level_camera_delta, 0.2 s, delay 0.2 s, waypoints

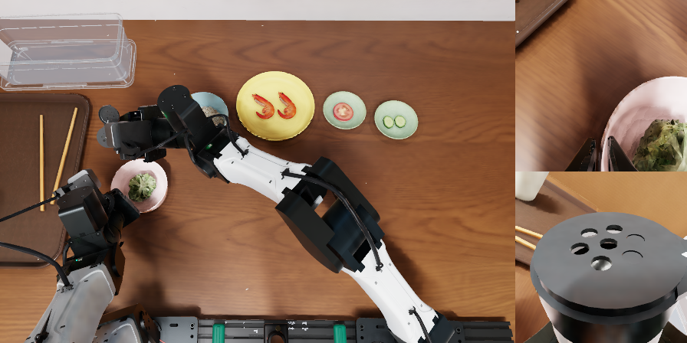R -279 651 313, -96 23 12, -3 -56 83, 37. L -302 742 208, -23 69 69, 84 -22 50, 7. Camera 790, 0 94 34, 100 0 0

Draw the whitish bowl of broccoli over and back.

R502503500600468493463 L499498501499500499497
